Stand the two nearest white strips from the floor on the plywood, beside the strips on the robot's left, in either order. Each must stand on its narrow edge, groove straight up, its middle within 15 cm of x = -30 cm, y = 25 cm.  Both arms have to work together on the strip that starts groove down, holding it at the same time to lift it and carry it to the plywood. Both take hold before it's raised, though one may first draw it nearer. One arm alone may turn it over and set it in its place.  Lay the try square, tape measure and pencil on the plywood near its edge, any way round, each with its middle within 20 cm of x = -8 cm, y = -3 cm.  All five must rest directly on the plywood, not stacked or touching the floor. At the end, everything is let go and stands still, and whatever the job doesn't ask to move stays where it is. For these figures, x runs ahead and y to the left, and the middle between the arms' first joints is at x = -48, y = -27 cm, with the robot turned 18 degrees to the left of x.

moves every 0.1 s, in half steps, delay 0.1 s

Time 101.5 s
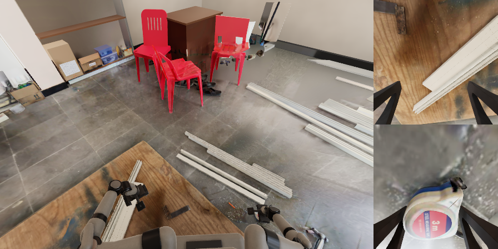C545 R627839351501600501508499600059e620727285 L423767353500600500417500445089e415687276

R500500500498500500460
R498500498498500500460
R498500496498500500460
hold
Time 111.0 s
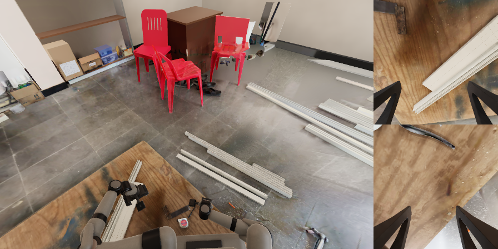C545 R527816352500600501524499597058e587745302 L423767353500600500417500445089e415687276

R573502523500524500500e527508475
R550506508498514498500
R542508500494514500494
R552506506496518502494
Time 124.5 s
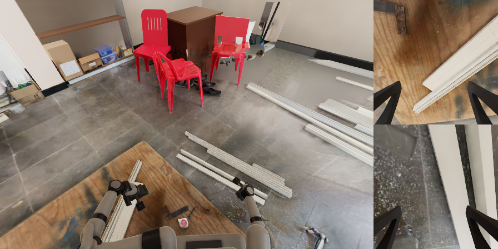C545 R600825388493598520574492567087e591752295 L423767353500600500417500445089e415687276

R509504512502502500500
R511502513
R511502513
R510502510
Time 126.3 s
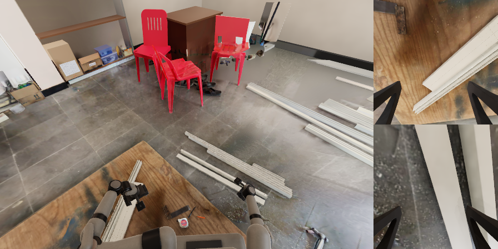C545 R603834389493598521574491566087e588750300 L423767353500600500417500445089e415687276

R496528504
R496516504
R494516494
R493520486
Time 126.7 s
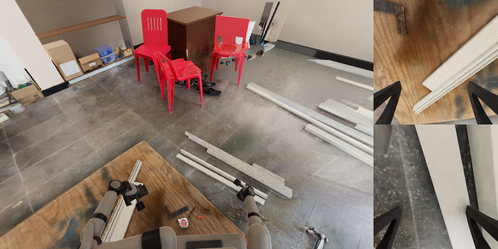C545 R603837391493597522574490566087e586749303 L423767353500600500417500445089e415687276

R491522484
R489526479
R487528473
R487530469
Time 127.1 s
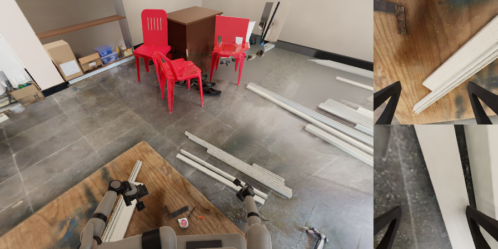C545 R603837392494597524574488566087e585749303 L423767353500600500417500445089e415687276

R486528467494500504500
R486528465494500504500
R486528465494500504500
R488526465492500504500
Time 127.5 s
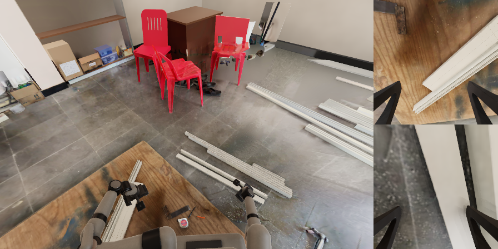C545 R602837392494596526574487566088e585751301 L423767353500600500417500445089e415687276

R488526463492502504500
R488526463492502504500
R486526463492500504500
R486526463492500504500
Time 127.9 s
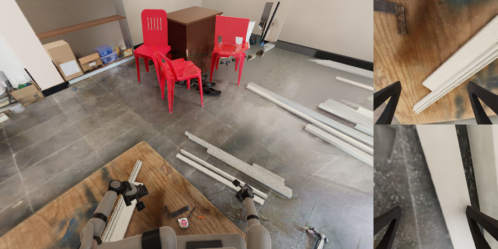C545 R601837391494596527575487565088e585752299 L423767353500600500417500445089e415687276

R486526463490500504500
R486526463490498504500
R486526461490498504500
R486526461490500504500
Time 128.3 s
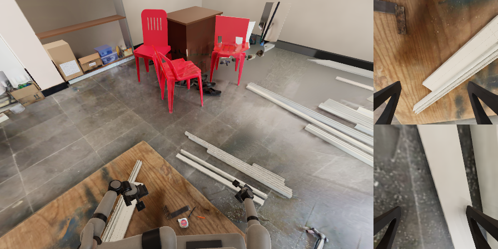C545 R600837390494596527574487565088e585752298 L423767353500600500417500445089e415687276

R486526463490500504500
R486526463492500504500
R486526463492500504500
R486526463490498504500
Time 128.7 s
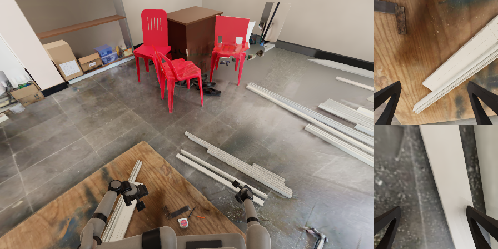C545 R600837389494596527575487565088e585753296 L423767353500600500417500445089e415687276

R486528461490498504500
R484526461490500504500
R488522465490500504500
R491516470490500504500
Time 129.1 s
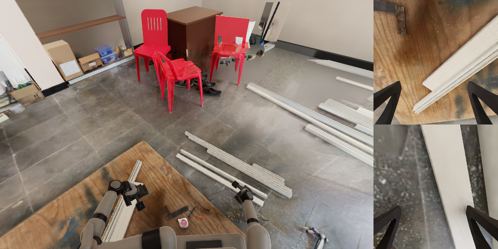C545 R599837388494596526575487565088e586754295 L423767353500600500417500445089e415687276

R497500478492500504500
R501486488494500502500
R500474504496502504500
R493468516500506508500
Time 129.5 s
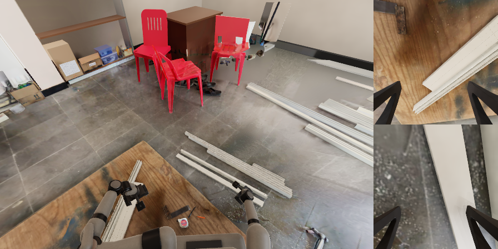C545 R599835386493597524576490565088e587754295 L423767353500600500417500445089e415687276

R489478526501510512500
R489488531503512512500
R489498526504512510500
R485502519504508508500
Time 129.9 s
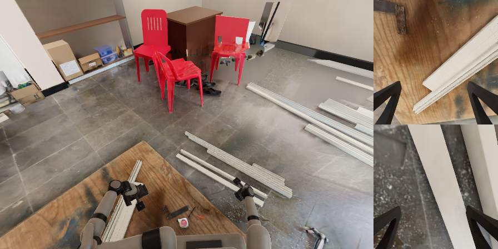C545 R598832391487596526581495558088e585752298 L423767353500600500417500445089e415687276

R489502516502506508500
R495500512500504504500
R495498514502504504500
R493498514504504504500
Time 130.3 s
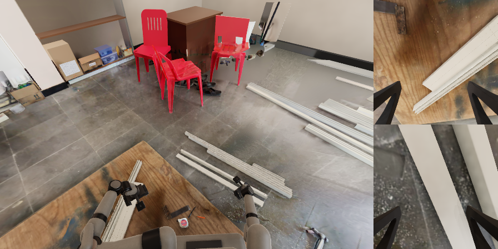C545 R597832394485595527583497556088e583751301 L423767353500600500417500445089e415687276

R493500512502506504500
R493502512502506504500
R496500510
R496498504
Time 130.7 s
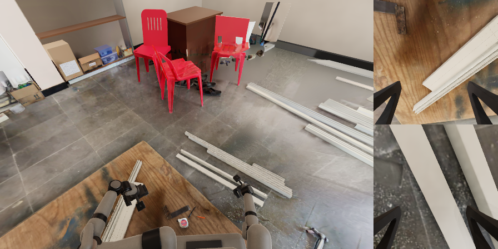C545 R596832396484594530585498553088e582750303 L423767353500600500417500445089e415687276

R498502500
R498504498
hold
hold
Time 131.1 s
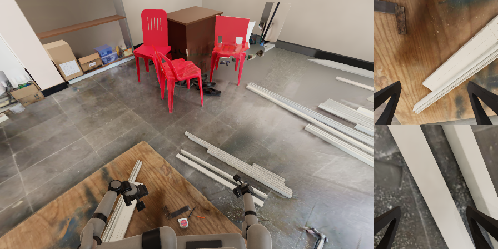C545 R596832397484594530585498553088e581750305 L423767353500600500417500445089e415687276

hold
R500520500
R502538500498500502500
R498538498
R494524502
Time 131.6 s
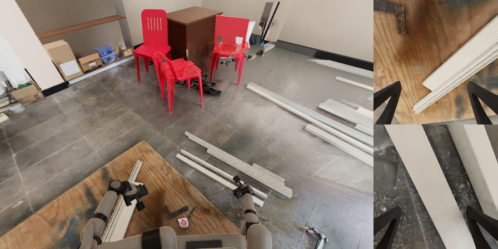C545 R597839395483594528585500552088e581747308 L423767353500600500417500445089e415687276

R490506494494488494494
R493502478484478489494
R494502468479472487485
R508506462477476485488
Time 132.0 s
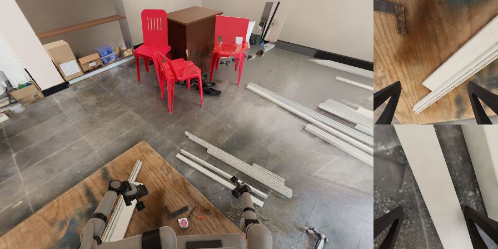C545 R594838394485597521578499563077e580745310 L423767353500600500417500445089e415687276

R509504474484486489494
R505502480486486489487
R505500480487482487487
R503500482486482489493
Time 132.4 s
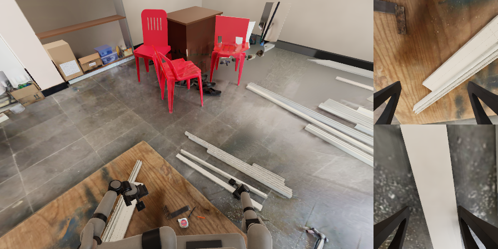C545 R594839390491599510570499571057e582744310 L423767353500600500417500445089e415687276

R505502482487482487486
R505500482485480485486
R503500484486484489493
R504502490492492494500
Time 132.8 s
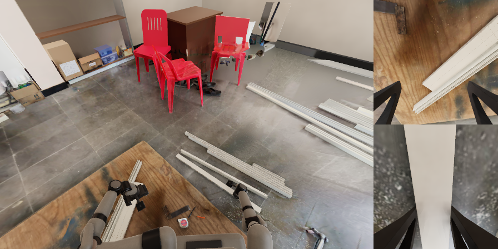C545 R594839387498600501562500579042e582742312 L423767353500600500417500445089e415687276

R502502494
R498504496
R498506496
R498504496500498500460
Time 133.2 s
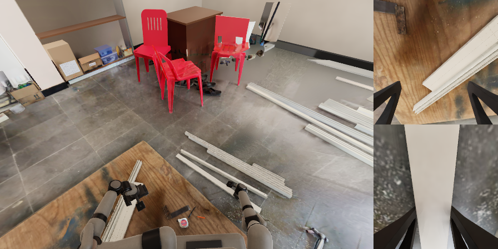C545 R595840386499600500561501579042e582742313 L423767353500600500417500445089e415687276

R500502498500500500460
R500500500500500500460
R502502496498500498460
R504500498500500498461
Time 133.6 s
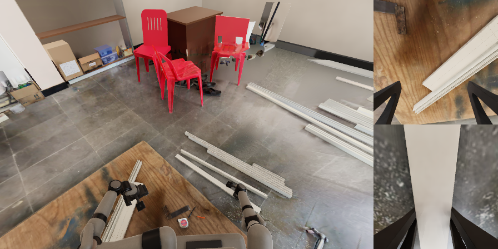C545 R594840386499600500561501580040e581742313 L423767353500600500417500445089e415687276

hold
hold
hold
hold
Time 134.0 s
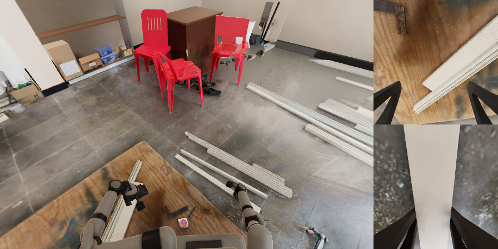C545 R594840387499600501560500580040e583742311 L423767353500600500417500445089e415687276

R500478498 L512500507498496500500
R498454496500500502490 L523498513498494500500
R496438490502500504490 L541498522500490500500
R501432488 L553496528500490500500
R500456490502500502490 L541500516498494500500
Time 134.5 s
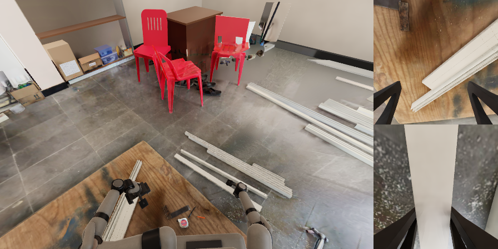C545 R593828386500600503560498580040e590745304 L427766358498600500421498439089e415689277

R488458493508496496490 L547504514496492498492
R476444495516494491490 L557504521494486500492
R478458493512494493490 L553502519496492498500
R484470493517494489490 L557502519498492498500
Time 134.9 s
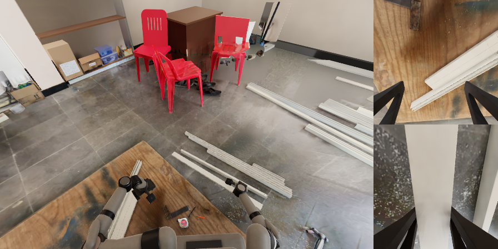C545 R588819385502599511557490582040e597745298 L436766363498600499425498434081e416694281

R484466497525492481490 L561502525496486500500
R480476501519492489490 L547502518496492500500
R472480497516494491490 L555502519496494500493
R478468499525494485490 L559504523496488502493e518512535
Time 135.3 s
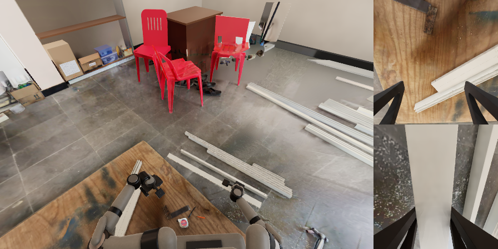C545 R586815384512596524552473581040e599747292 L444766367497600496431495427078e418699285

R478470503519492489490 L547502520498492500500e515496529
R476472503518492491490 L549496522500494500500
R478462503527492483490 L548494534500486502500
R482470505521496489490 L541500520498492502500
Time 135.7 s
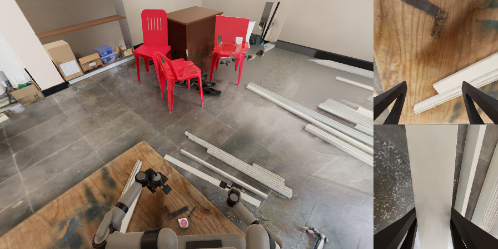C545 R582808385520589541543454578040e600748288 L453765373496600496438495421074e421700291

R476476501518494491490 L555506517496494500493e522496535
R478464503527492487490 L555504523494488504493e530490545
R476470503520492491490 L537494526498490502500
R476474499518494491490 L549490526500494500500
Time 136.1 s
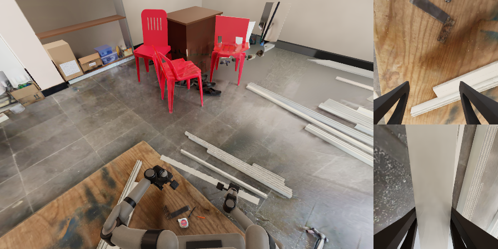C545 R576803384523582553536442573040e600750285 L464765377498600494443494418067e426701298

R476462503529492487490 L557500527496488502500
R478468503522494493490 L541506516496490504500e528480535
R478470501520494493490 L555502517498494502493e534470538
R474464501527492487490 L559492531498488502493
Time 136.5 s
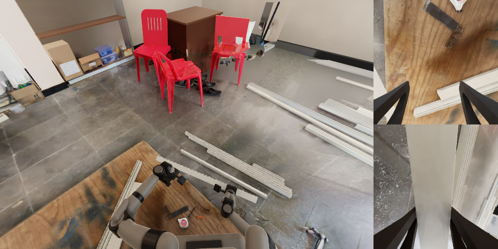C545 R574798385526572564529431566040e599751282 L471766380496600491449490415065e431702304

R476468503522492493490 L535490528500490502500
R476470503522494493490 L553500519498494500500
R472460505529492489490 L559502525496488502500e550480542
R476466505522494493490 L539504518496490502500e540466534
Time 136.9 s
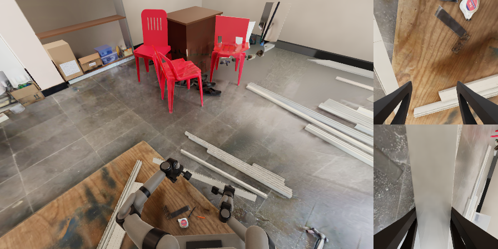C545 R569791385528555578519417552040e598753278 L480765387496599489459488409060e438700311

R472470503522492495490 L553492522500494500493
R470460503530490491490 L559488531500490502493
R474468503522492495490 L539502520498492502500
R474474501518494497490 L547500514498496500500e545478526
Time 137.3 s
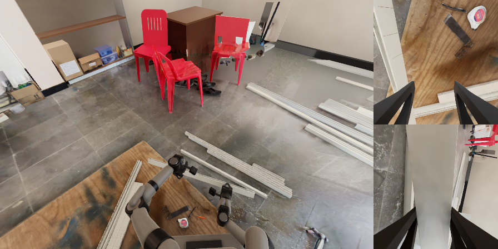C545 R565786384526542587512409541040e596754276 L490764392498599489464488408053e447697318

R476466503522494495490 L541498520498490502500e551470526
R472464505522492495490 L535496524498490504500
R482480501514494499490 L533494512
R486482501514496499490 L530498505500498500495
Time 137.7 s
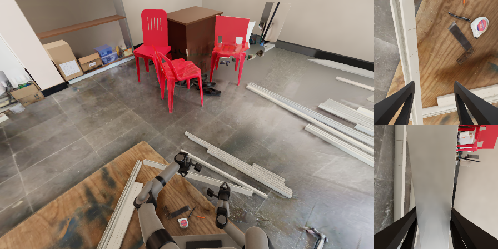C545 R561781385523530592507405529040e595756274 L496764395498599487469487406053e455694322

R484480501514496499490 L520500509500494502495e530478511
R484478503514496499490 L514500511498494502500e533472512
R486478505514496499490 L518496509
R488480503512496499490 L520498507500500500500
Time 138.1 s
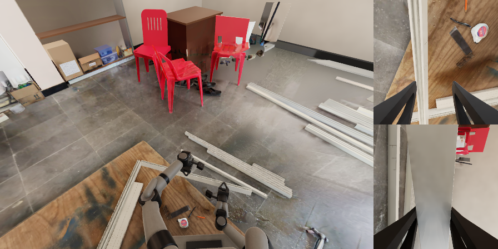C545 R558779384521522595505403522040e594756273 L498763397498599486474486405048e460692324

R492486502508498498490 L512502501
R494486502508498498490 L508502502e518484505
R492484504510498498490 L508502504500498502500e524480505
R490484504510498498490 L512500507
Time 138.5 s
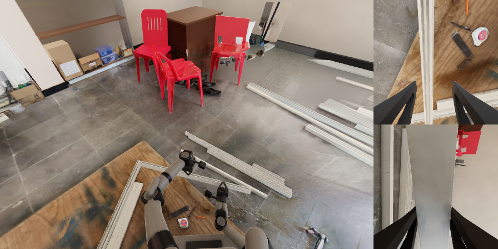C545 R557777384520518596503402518040e594757272 L500764398499599485475485404048e462691325

R492488504508498500490 L514498503
R496490504 L508502498
R498492502
R502492504 L496502500
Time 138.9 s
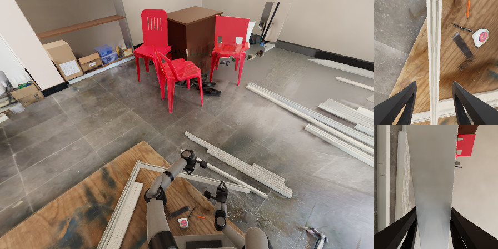C545 R556776384519515597502401515040e593757272 L502763398499599485475486404048e465690325

R500492504 L496502500
R500492504
R500494504
R500496502
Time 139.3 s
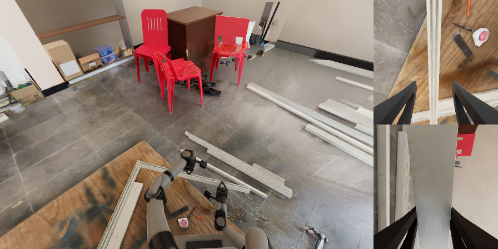C545 R556776384519515597503401514040e593757272 L502763398498599485475485404048e465689325

hold
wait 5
L502522498
L504538498
L504534496
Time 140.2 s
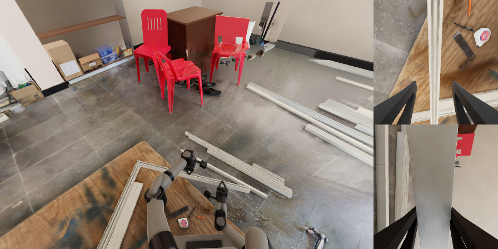C545 R556775385519514597503401514040e593757272 L502765399498599487475487404048e465690326

L500534492
L500530496
L500532496e514502503
L500530494e514500503
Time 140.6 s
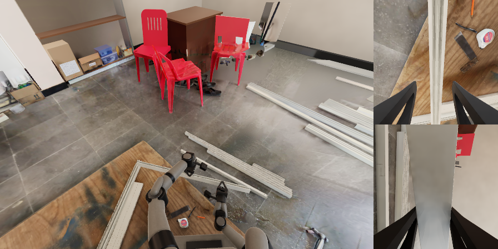C545 R556775385519514597503401514040e593757272 L502772398497599486474486404048e467693326

L502514496
L504504502
L506510500
L504514498
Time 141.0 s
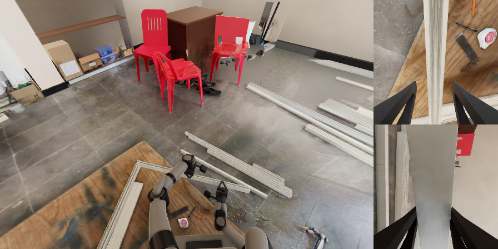C545 R556775385519514597503401514040e593757272 L502774398497599486474486404048e468693326

L502516496
L500516496
L500512498
L500508498500500502460
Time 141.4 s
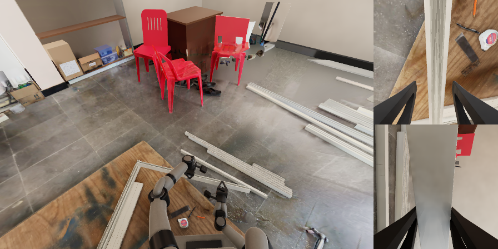C545 R556775385519514597503401514040e593757272 L502776397498599486474486404048e468694326

L500504498500500500460
L500504498500500500467
L498502500500500500482e506494500
L498502500500500500482e506494500
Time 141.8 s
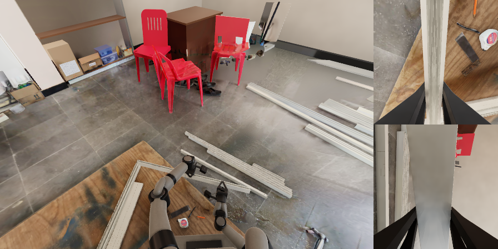C545 R556776384519515597503401514040e593757272 L502777397497599486474486405019e469694326

L500502500500500500482
R500496502
R500496502
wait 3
R500498502500500500525
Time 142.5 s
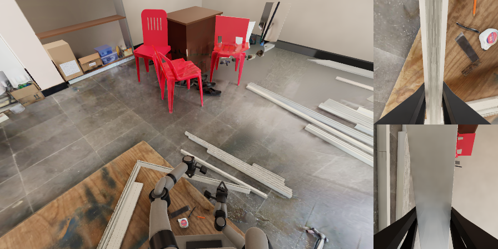C545 R556776384519515597503401514040e593757272 L502777397497599486473486405019e469694326

R500498500500500500525
R500500500500500500523
R502512496496502498506
R502514494
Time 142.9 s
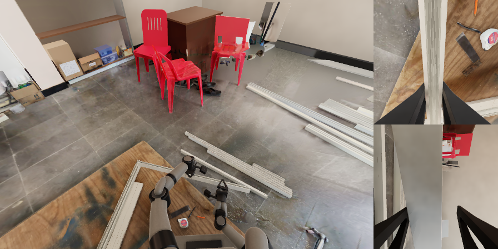C545 R556774385519513597503401512063e593757272 L502777397497599486473486405018e469694326

R500512496
R498510498
R495504474
R490498449
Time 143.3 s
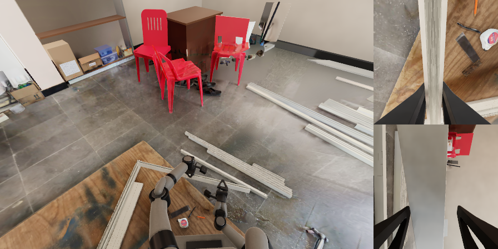C545 R556774384520513597503401513063e594757271 L502777397497599486473486405018e469694326

R507504434492502502500
R531522431482504503500
R528516457488504501500
R537524486484504501500 L488504493500494500490
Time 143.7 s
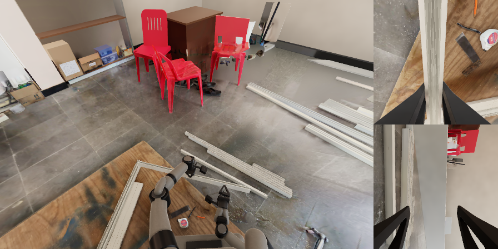C545 R558775373521520596505402519063e598755266 L502777397497599486473486405018e468694326

R556532505478508503500 L479510485502488500490
R572532507478510503500 L477512483502486500490
R568530507478510505500 L455514482504480500490
R568536507476508507500 L447518476506474500490
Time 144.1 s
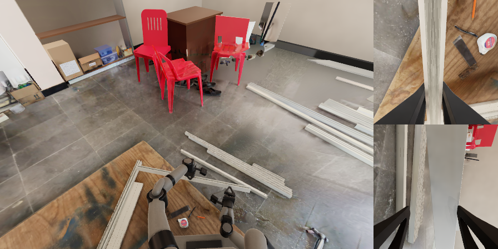C545 R569781374525535590510406534063e603752266 L500780394499599487482487403018e464694324

R566534507476508505500 L443522469504474500490
R564534505478508505506 L445522469504474500490
R564534507478508507506 L445522467504474500490
R568528509478508507500e528478511 L447524468504474502490
